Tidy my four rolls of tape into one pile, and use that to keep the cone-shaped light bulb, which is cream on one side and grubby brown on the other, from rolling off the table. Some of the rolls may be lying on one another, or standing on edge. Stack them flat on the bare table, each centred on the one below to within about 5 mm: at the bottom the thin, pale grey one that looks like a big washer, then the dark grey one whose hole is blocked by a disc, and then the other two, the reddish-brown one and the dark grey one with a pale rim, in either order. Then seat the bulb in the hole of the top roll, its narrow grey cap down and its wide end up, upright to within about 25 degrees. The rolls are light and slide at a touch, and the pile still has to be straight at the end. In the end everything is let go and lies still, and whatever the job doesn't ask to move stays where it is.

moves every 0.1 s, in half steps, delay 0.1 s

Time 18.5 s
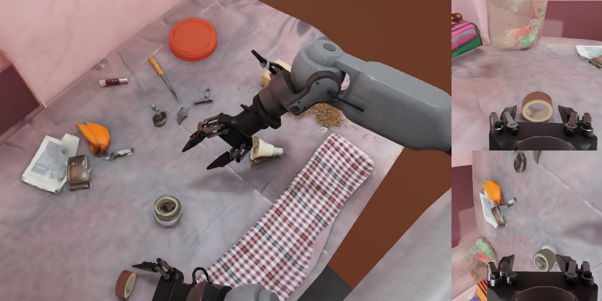C564 R484717352425563478566573482072e619667325 L448737294417549525529499596071e504673187

R526496516527480500500e537454554 Le514500500
R522498518525476488500e520442587 Le514500500
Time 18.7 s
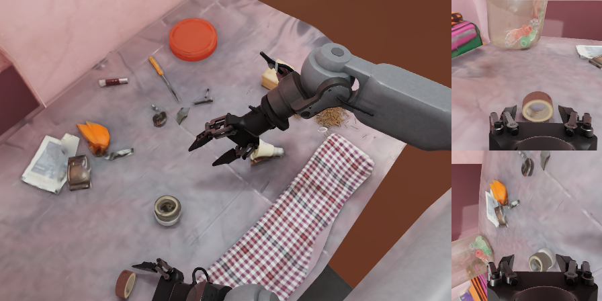C564 R486716353425563478566575493072e623663329 L448737294416549526529499596071e504673187

R518494522529472483500
R513490521528472485500
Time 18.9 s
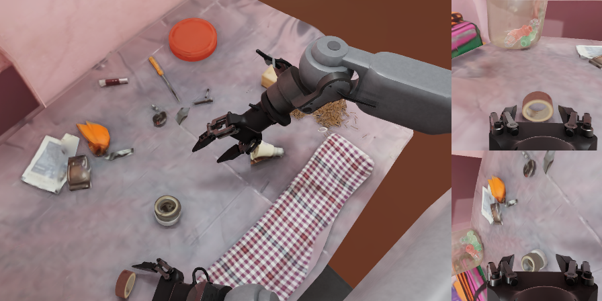C564 R488716354432569478570571507072e623659335 L448737293416549525529499596071e505673187

R511490518526472486500e489448577
R511490521526472486500e489438582
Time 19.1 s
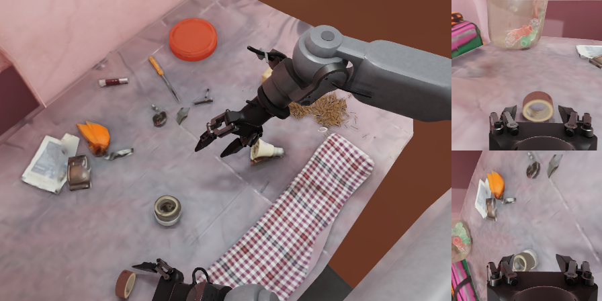C564 R489716355436573477572568517072e622656340 L448737293416549525529499596071e505673187

R518494525528472482500
R516494523526472484500
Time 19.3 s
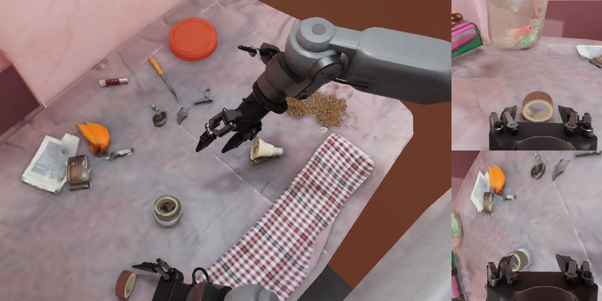C564 R491716357445580478573559533072e620651348 L448737293417549525529499596071e505673187

R511490518525472485500e477450557
R513492518525474485500e479422576
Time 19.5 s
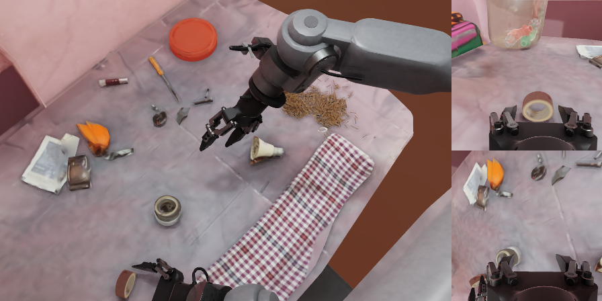C564 R492716358451585479572553545072e617646354 L448737293417549525529499596071e505673187

R516492523526472484500
R519494526525472482500
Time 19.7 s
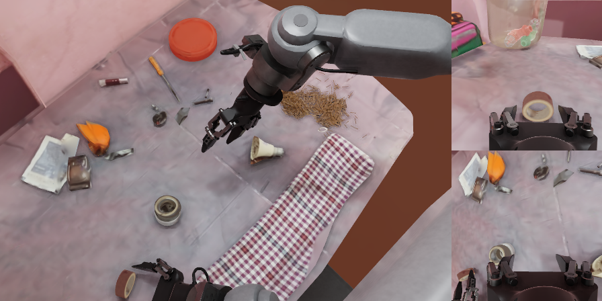C564 R494715359458589482570544557072e614638361 L448737293417549525529499596071e505673187

R516494523523472484500e460396569
R518494525523472484500
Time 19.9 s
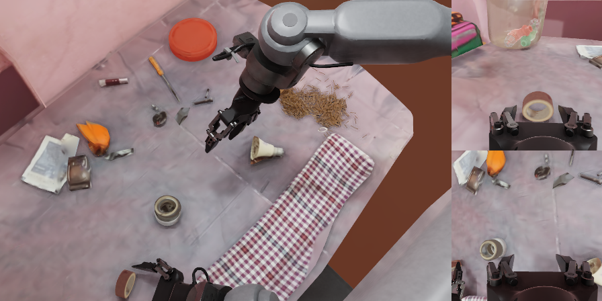C564 R495715359465592484565536567072e610629367 L448737293417549525529499596071e505673187

R522496529523472481500
R521498522521470481500e435382549
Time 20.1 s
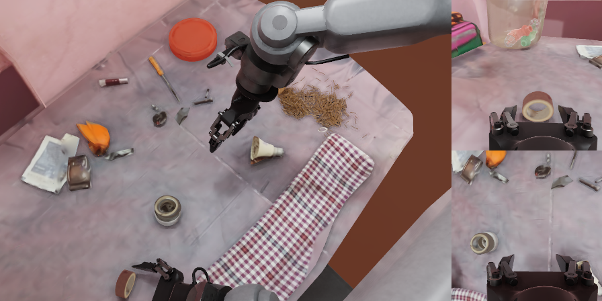C564 R498716361473596488560526575072e605619373 L448737293417549525529499596071e505673187

R525504518516468482500
R530506520514466483500
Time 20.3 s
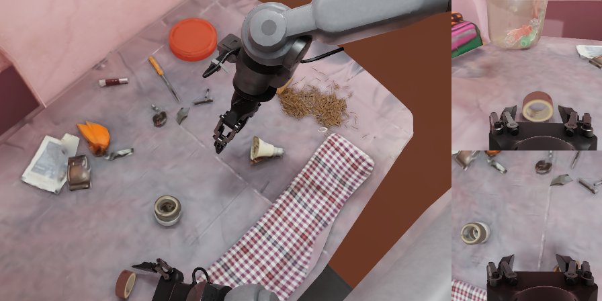C564 R500717361480597489552520583072e598607377 L448737293417549525529499596071e505673187

R543514524511466483500e409360516
R548518528509464481500
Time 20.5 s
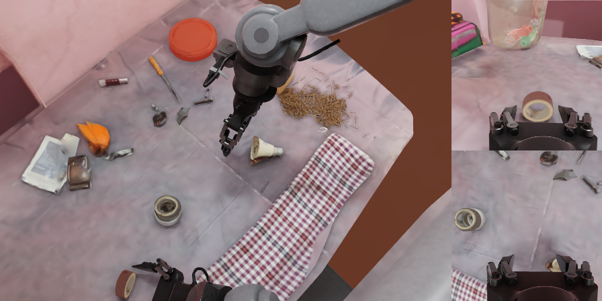C564 R504719361487599489543516589072e590595379 L448737293417549525529499596071e505673187

R552522529508464483500
R545522520505468486500
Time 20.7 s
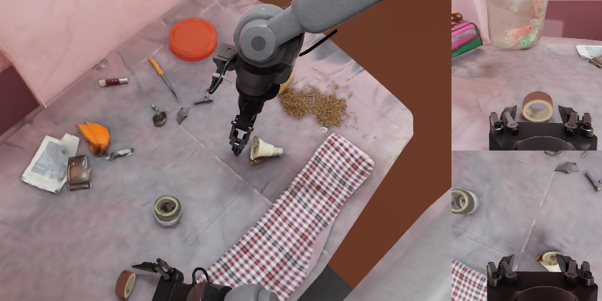C564 R509721364494599490531512594072e582585379 L448737293417549525529499596071e505673187

R534516513504478490500e447454489
R526514510504480493500
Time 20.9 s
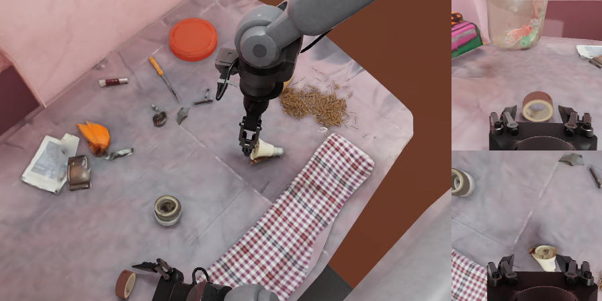C564 R514723365499599490524510597072e577581378 L448737293417549525529499596071e505673187

R523514511505478494500
R521514506504482493500e457476487
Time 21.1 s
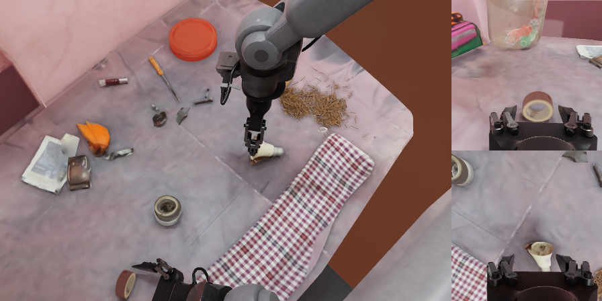C564 R516724366502600492516507598072e574579377 L448737293417549525529499596071e505673187

R518514501503486494500e449468485
R510506507503490497500
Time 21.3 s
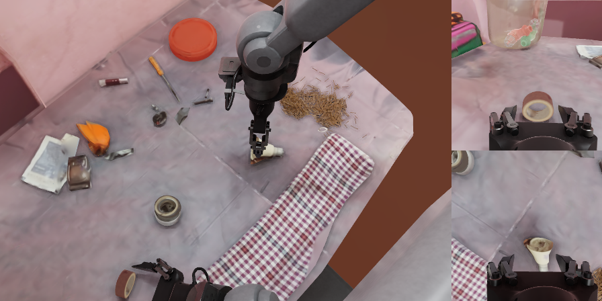C564 R518726366505600492512507599072e570577376 L448737293417549525529499596071e505673187

R509504505504490498500
R509506505506488497500e456474483
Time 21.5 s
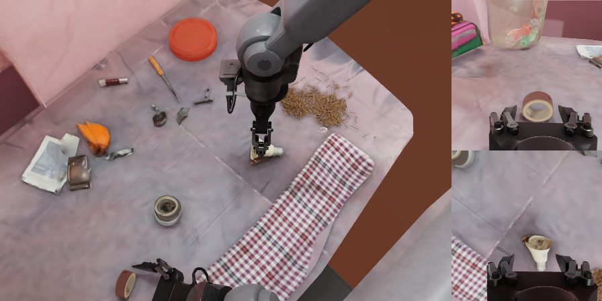C564 R518726366505600493509506599072e568575375 L448737293417549525529499596071e505673187

R508506500506488497500e443468477
R510504504507486496500
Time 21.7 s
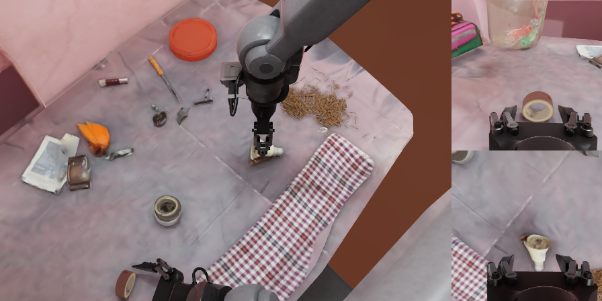C564 R519727367506600496505504600072e563573373 L448737293417549525529499596071e505673187

R510504501504486496500
R508506500504488496500e454480476
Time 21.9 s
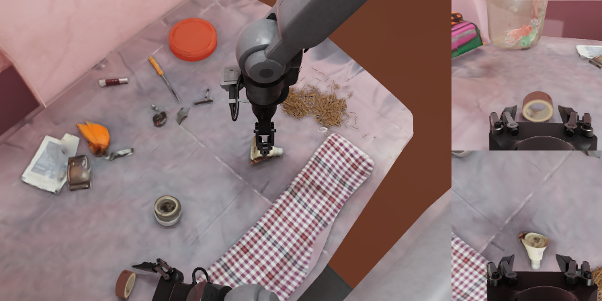C564 R520727368508600498500502600072e559571372 L448737293417549525529499596071e505673187

R506504497504494498500e448476474
R504500498
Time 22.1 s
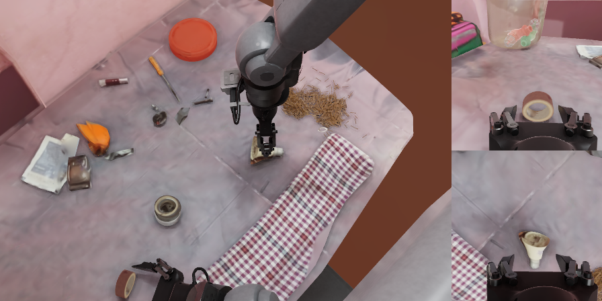C564 R521728367509600500498501600072e556569370 L448737293417549525529499596071e505673187

hold
hold
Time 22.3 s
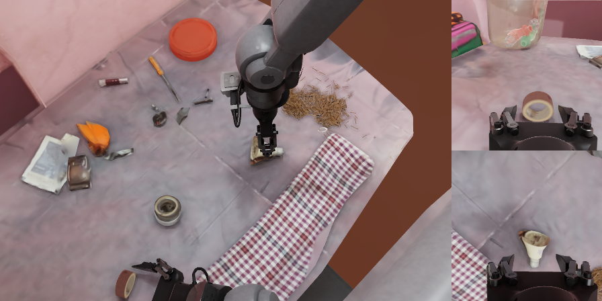C564 R521728367509600500497500600072e554568369 L448737293417549525529499596071e505673187

hold
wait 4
L500500500499500499460
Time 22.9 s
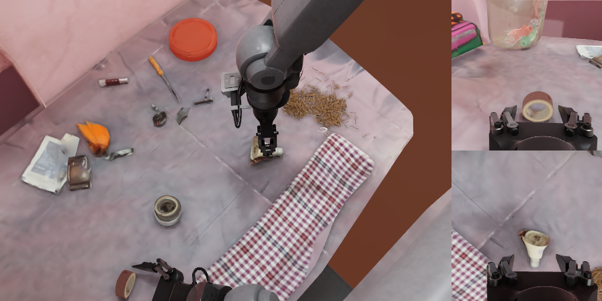C564 R521728367509600500497500600072e554568369 L448737293417549525529499596071e505673187

L500500500499500499460
L499498501501500499460
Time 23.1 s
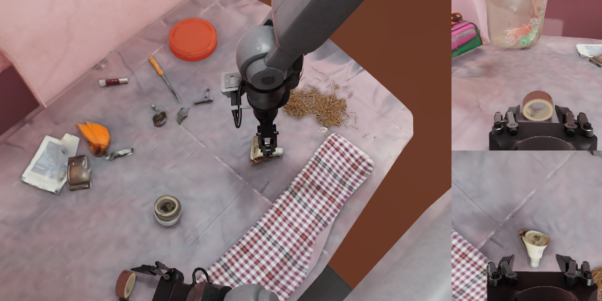C564 R521728367509600500497500600072e554568369 L448737293417549525529500596048e505673187

L499500501500500500460
L497498500500500500460
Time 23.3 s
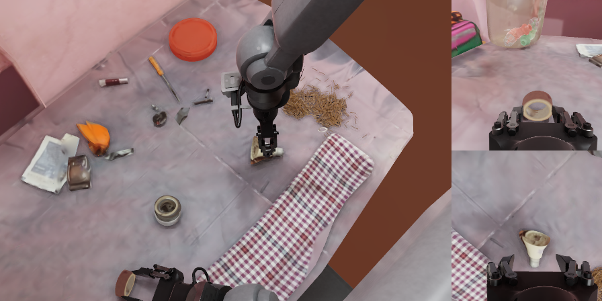C564 R521728367509600500497500600072e554568369 L448737293417550525529500596048e505673187

L499500499500500500460
R500518500 L503478506501502493490
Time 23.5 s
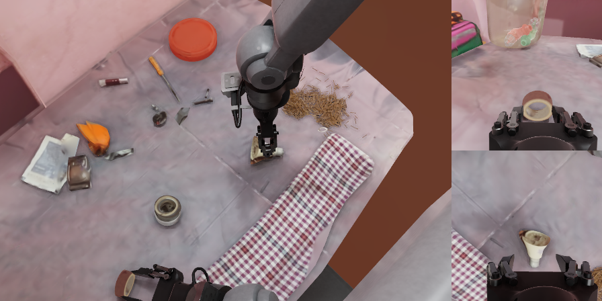C564 R521728367509600500497500600072e554569369 L448737293417549525529500596048e505673187

R501538501 L506456514501504487490
R503548500499502499500 L508458524502506477490
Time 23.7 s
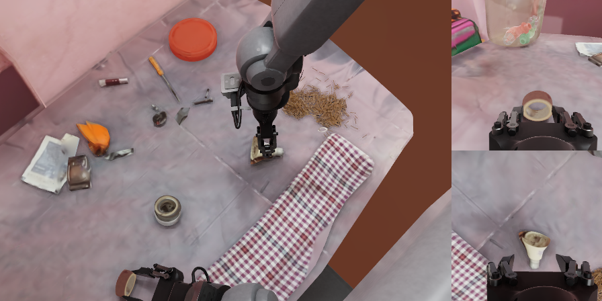C564 R521730367509600500497500600072e553570369 L448735294419553526530499595048e505672186

R503546500e470534494 L512478528503510467490
R500540500e470526491 L508482532504510466490
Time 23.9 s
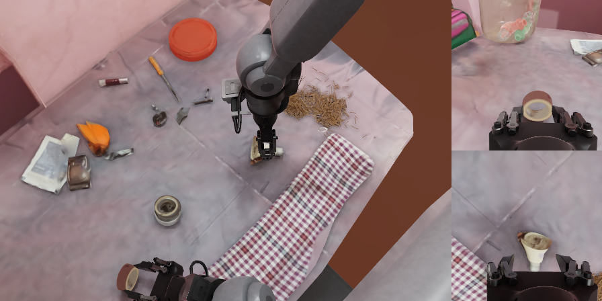C564 R521735367508600500499501600072e550574369 L451733297428564529533495594048e503672186

R503532500500500500500 L508482535504510466490e495504509
R501522499 L507482534504510466490e493504513
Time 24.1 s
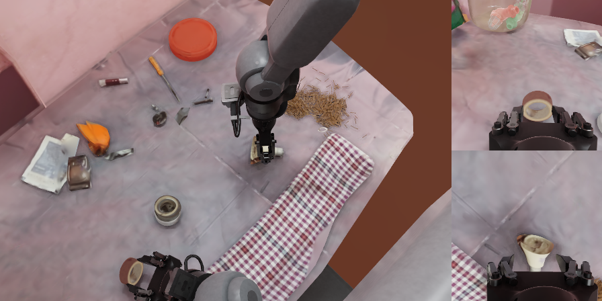C564 R521738367509600500498500600072e549576368 L452732299436570531535491593048e502672186

R503514500 L507486528504508466490
R500508503 L504484528504508466490
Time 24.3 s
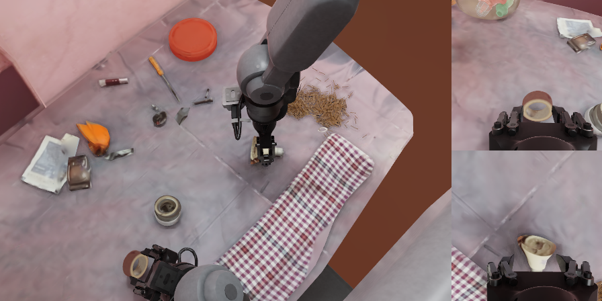C564 R521740367508600499498501600072e548578369 L454731303450579535537483591048e501673188

R500504503 L505486530504510466490
L504486531503510467490e437498521
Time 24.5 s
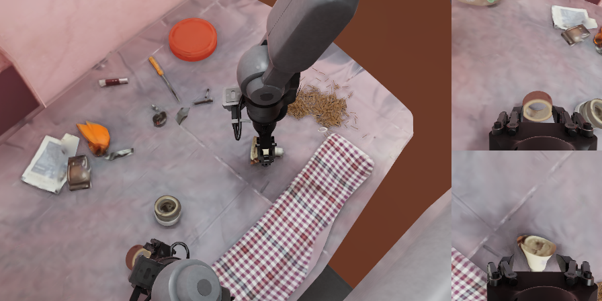C564 R521740367508600499499501600072e548578369 L456730306463585538538477589048e498673190

L505488530503508467490e421494520
Re491500495 L501490528502510469490
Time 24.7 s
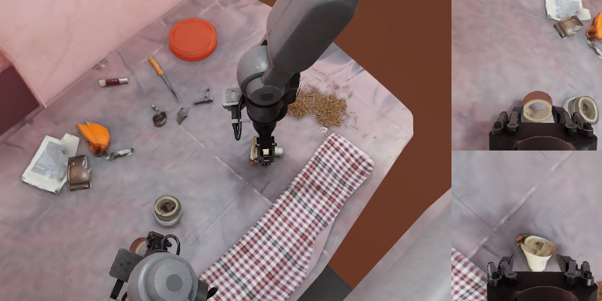C564 R521740367508600499499501600072e548578368 L458729309473588540538472588048e494673192

Re490498493 L508494527502510466490
L502494524498496470490e450498539
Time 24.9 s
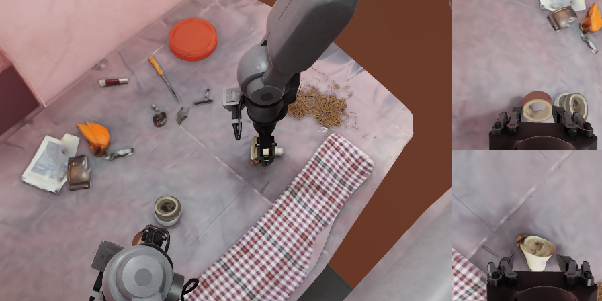C564 R522741367509600499498501600072e547578368 L460728312490590541537465586048e487673195

L502494524492482473490e449498546
L507496525488478478490
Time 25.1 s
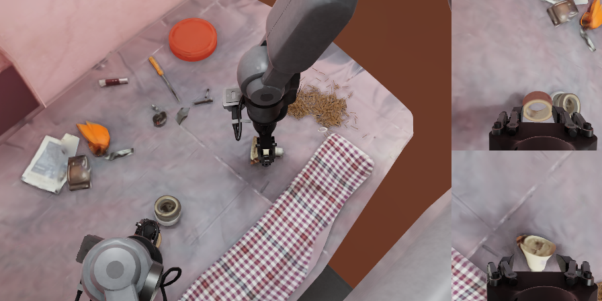C564 R521741367509600500498501600072e547578368 L460727314496592538528464589048e484673200

L512496528488476478490
L514496529488474475490e471498555
